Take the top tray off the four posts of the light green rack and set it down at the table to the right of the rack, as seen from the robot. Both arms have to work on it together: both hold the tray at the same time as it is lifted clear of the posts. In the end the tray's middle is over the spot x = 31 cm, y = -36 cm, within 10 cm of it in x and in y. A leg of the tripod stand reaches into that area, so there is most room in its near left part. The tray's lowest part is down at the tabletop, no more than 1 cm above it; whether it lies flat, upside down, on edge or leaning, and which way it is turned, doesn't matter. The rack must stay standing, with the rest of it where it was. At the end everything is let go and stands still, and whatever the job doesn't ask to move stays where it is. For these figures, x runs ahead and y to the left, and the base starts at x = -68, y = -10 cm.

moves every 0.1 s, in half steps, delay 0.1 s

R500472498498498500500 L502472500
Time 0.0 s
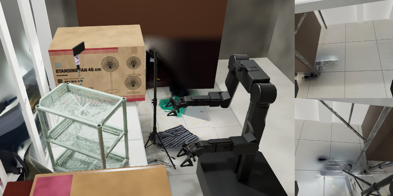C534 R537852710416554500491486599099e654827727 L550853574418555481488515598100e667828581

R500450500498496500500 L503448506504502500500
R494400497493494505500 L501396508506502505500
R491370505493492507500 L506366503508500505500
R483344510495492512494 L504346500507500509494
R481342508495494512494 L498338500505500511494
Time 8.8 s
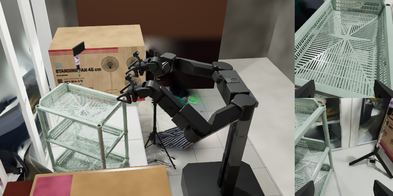C534 R467712623409538516518500598064e536715677 L460711556409537517518500598063e562725509

B516513499
B516512499
B516512498
B516512498
B516512499
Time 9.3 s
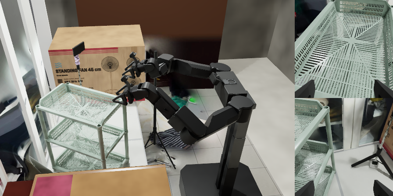C534 R462712620409538517518500598064e531715673 L455711553409537517518500598063e557725505

B516512499
B516513499
B517513498
B517513498
B517513498
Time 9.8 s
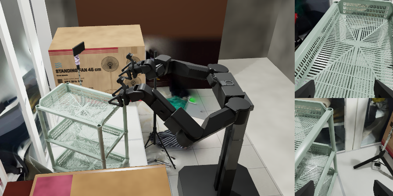C534 R458712616409538517518500598064e527715669 L450711549409537517519500598063e552725501

B517512499
B516512499
B516512499
B516512498
B516513498
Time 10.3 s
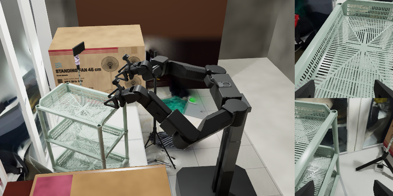C534 R453712612409538517518500598064e522715665 L445711546409537517519500598063e547725497

B516513499
B516513499
B517513499
B517512499
B517512498
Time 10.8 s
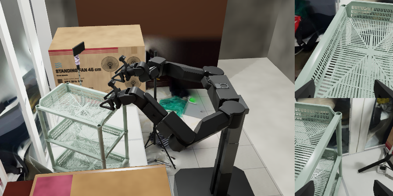C534 R448712609409538517519500598064e517715662 L440711542409537518519500598063e542725493

B516512498
B516512498
B516513498
B516513499
B516513499
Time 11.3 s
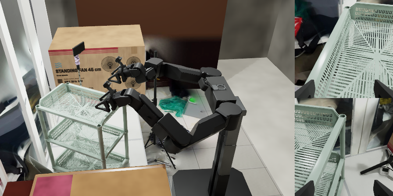C534 R443712606409538518519500598064e513715658 L435711539409537518520500598063e536725490

B516512499
B516512499
B516512498
B517512498
B517513499
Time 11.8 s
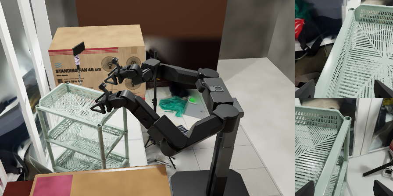C534 R439712602409538518519500598064e508715654 L430711535409537518520500598063e531725486

B517513499
B516513498
B516513498
B516512498
B516512499
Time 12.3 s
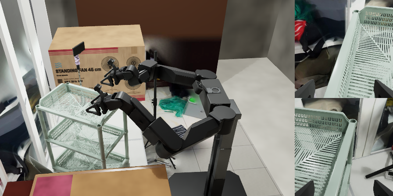C534 R434712599409538518520500598064e503715650 L425711532409537519520500598063e526725482

B516512499
B516512499
B516513499
B513510499
B509507499
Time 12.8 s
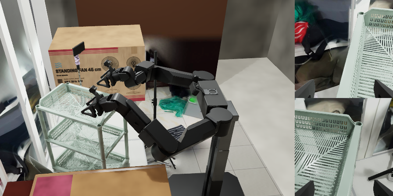C534 R429712595409538519520500598064e499715647 L420711528409537519520500598063e522725479

B505504499
hold
hold
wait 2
R496506502498504496500 L496506504500504494500
R490514505497508490500 L490512507499506490500
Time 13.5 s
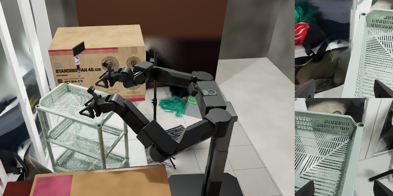C534 R428712595410539519521500598064e498714645 L419712528410539521522500597063e519725478

R481524511495514484500 L482516505497508486500
R480530505495516480500e506466466 L479520515495514480500
R480536503495516478500e506466462 L475524513493514480500
R477526511497518484500 L474520509493512482500
R473550513491518480500 L474532509493510482500
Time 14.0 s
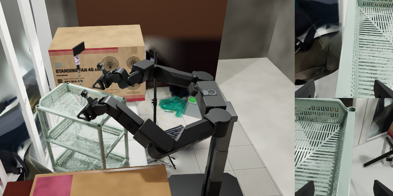C534 R423719598420553528534501594064e499710640 L415722531422555530535499594063e517724482

R471570513491518478500 L471544511491510482500
R478574507493512482500e493514474 L475544511493508488500
R484574503495506486500e495516484 L480538507496502492500
R490540505 L488530503
R494536498 L492528506
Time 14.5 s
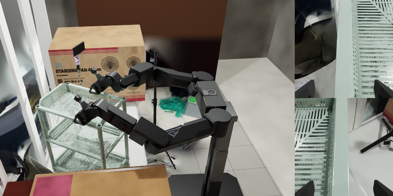C534 R418730601429562533542501591064e498712635 L410730532429563531540499592063e513723488

R498530496 L496522508
R500520494e500500494 L500512508
R502510494498500498460e500494494 L500502508498502500460
R502504496502500500460 L499502510498502500460
R502498494500500500460 L500502508498502500460
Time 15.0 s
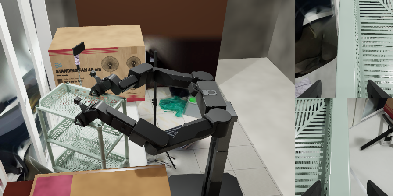C534 R418735600430564532542501591029e497714635 L410733533430563533541499591028e513724488

R500498498500500500471 L498502502498500500472
R498500500500500500474 L498502498498498500476
R500500500500500500474 L498502498498498500476
R500500500500500500474 L498502498498500500476
hold
L498502496
L498502496
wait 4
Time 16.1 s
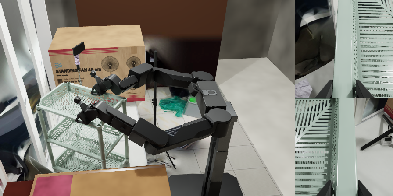C534 R418735600430564532542501591026e498713635 L410733534430563533542499591024e512724489

hold
R500486500 L498488496
R500474500 L498476496
R500448498 L500454496
R500428496 L500434494
R509418520502494508490e525436523 L521426517502492506490
R516424545503488510490e527440565 L542434540503486510490
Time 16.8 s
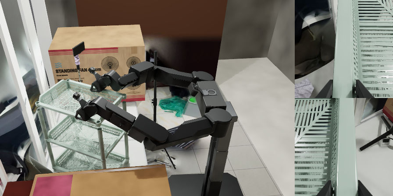C534 R418726600430564531541501591026e500708638 L410725534430565530537498593025e512721490

R524448575505484512490 L560458577501490516490
R526476581503482512490 L568478588501490516490
R526494581502480508490 L565494591501492512490e487526511
R524498585502482506490 L559500595501494510490e479522529
R523494591502484506490e536516616 L551502601504494506490
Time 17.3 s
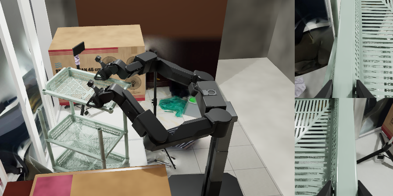C534 R422718621421556524528500596026e505705661 L424719554420556520524500597025e511721493

R523494591500486506490e542518610 L551498601502494506490
R520496573500490504490 L542496582500496506490
R517496555498492504490 L531492562500498506490
R511496525498494502490 L519490531
R508494508 L509488512
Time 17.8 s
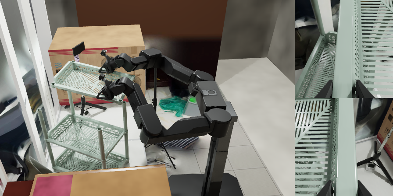C534 R425719639417553519522499598026e512709680 L431722572417553517519499598025e506722503

R504492494 L506486500
R504492494 L506486500
R504494494 L506486500
R504494494 L506486500
R504496494 L504488500
R504498494 L502492498
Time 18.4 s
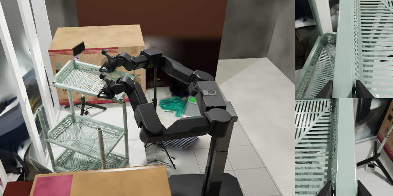C534 R425718639417553518522500598026e513709681 L431721572417553517519499598024e506721504

R504500494 L502494498
R502500494 L502494498
R502500496 L500494498
L500496500
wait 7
B498497495
B495493490
B492490484
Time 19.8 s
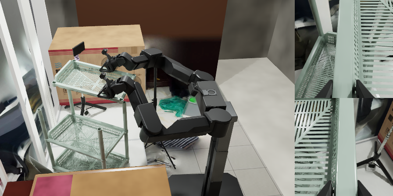C534 R426718639417553518521500598026e514709683 L432720573417553517519499598024e506721505

B490487482
B489485480
B489485480
B489485480
B489485481
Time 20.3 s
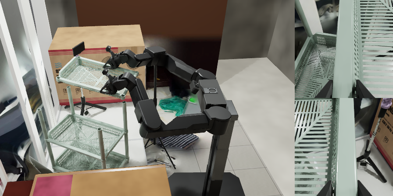C534 R432718653418553522526500597026e521709691 L434720586418553521524499597024e505721514

B489485481
B489485481
B489485481
B489486481
B488486481
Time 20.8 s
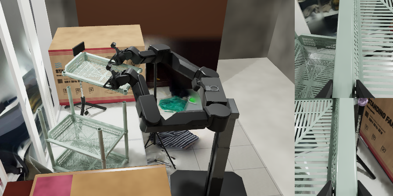C534 R438718666419553526530500595026e529709700 L438720599419553525529499596024e505721524

B488486480
B488485480
B489485480
B489485480
B489485481
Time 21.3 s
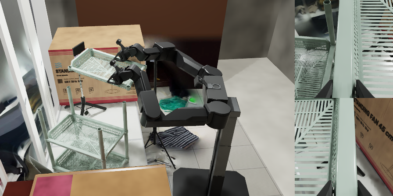C534 R446718679420553530535500594026e539709708 L442720612420553529533499594024e505721534

B489485481
B489485481
B492489486
B494493492
B497496496
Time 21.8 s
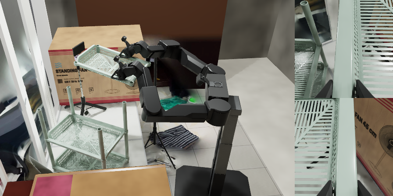C534 R453718691422553533539500592026e546709715 L446720624421553532537499593024e506721542

hold
hold
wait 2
R503516508 L505516505
R508534513 L508534513
R515566520 L515568522
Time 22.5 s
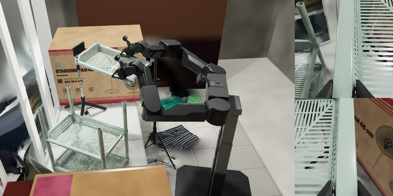C534 R454718692421551533539501592026e548712718 L447720625421552533537499593024e506723544

R517600530 L519598532
R522622539 L524624541497502494490
R524624541 L529626544
R526624541 L530626542
R526626539499498494490 L530626542497500494490
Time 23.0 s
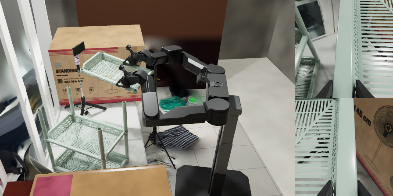C534 R458742700420551532539501592026e553727727 L452745633420552532537499593024e504736549

R526626539499498494490e533594534 L530626540495500495490
R528628538497500494490e534594527 L530626540495502495490
R525630533497500492490 L527628534497500492490e509598535
R525626533499500490490 L527630532497500490490e515602534
R523626533499502490490 L525632533498500488490
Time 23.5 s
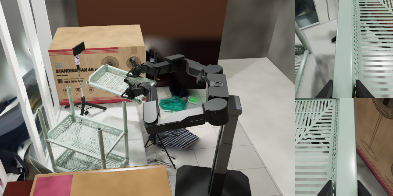C534 R463771708422554531537501593026e560747733 L458773642421554530536500593024e505755557

R520628527497502490490 L521626529496500488490
R516632524496502488490e524576498 L518626524494500489490
R515632522496502488490e521576495 L517628520496498488490
R513634520499502490490 L514632514496498488490
R510636515499502490490 L511636508494498489490
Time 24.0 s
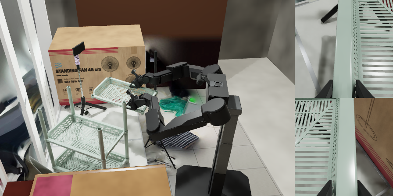C534 R467800714425559529537501593026e566763733 L461800647425558530537500593024e510774563

R507636509499502492490 L510638502495496491490
R510636511499502492490 L510638502497496490490e549586517
R510638511499504492490 L510642501496498488490e553584516
R507636509499504492490e505574465 L510642501497496490490
R507622505499502494490e503568463 L509626495497496490490
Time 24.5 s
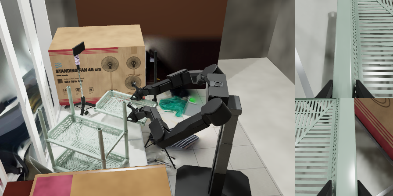C534 R467830716426562528536501593026e568776729 L462830649426561529537501593024e519791566

R508610503499504496490 L509610495497496492490
R507584505 L509590495499496492490
R509574507501504494490 L509578495497496492490
R509556507 L510562497497496494490
R507546505 L512552496499496494490
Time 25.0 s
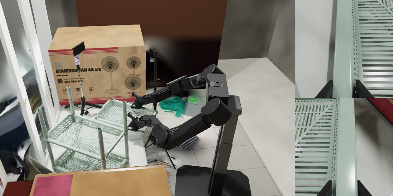C534 R467847716427562528537501593026e567786723 L462847649427561529537501593024e525798570

R508538503 L511542494499498494490
R508532499 L511538492497498494490
R508524501 L513528494497498494490
R508518501 L514524496499498494490
R508514501 L514522496499498494490
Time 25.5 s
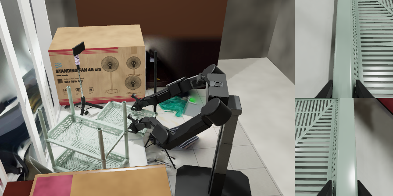C534 R467850716427563528537501593026e566787721 L462850649427562529537501593024e526799571

R508516501 L514522496499498494490
R508516501 L514522496499498494490
R508514501 L514522496499498494490
R508514501 L512520496
R506512499 L512520496
R506510499 L512518496
R506508499 L512518496
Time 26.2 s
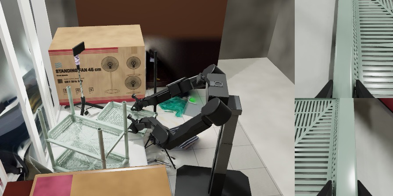C534 R467851716428563528537501593026e567788721 L462850649427562529537500593024e527799571

R506508499 L512518496
R504508499500500500525 L512518496497498496526
R504508499500500500525 L512518496497498496526
R504506499500500498522 L510516497497500496523
R499494504500500500505 L502498502500502500505
R499494506
R499494506
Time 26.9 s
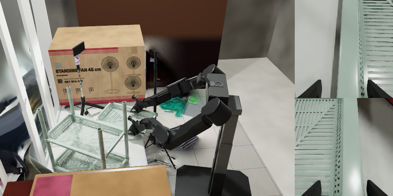C534 R467853715428563528537501593049e567789721 L463853648427563527535501594048e527800571

R499494506
R501480506 L502482502
R503464504 L504466501
R508438499 L510438499
R512412500 L509416493501502506500
R520404499503496506500 L517406493503504508500
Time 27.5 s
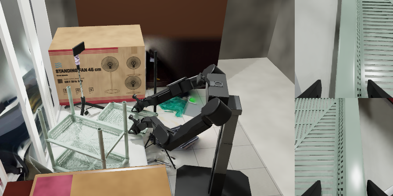C534 R471848714431566529539501592049e568787723 L467848646430567525534500594049e527800569

R525406488503496508500 L520398497503504510500
R521422481501494508500 L522416501505506509500
R517438481499494506500 L518436501503506508500
R508460497 L508460497501504506500
R497472505503498506500 L492468499501504508500
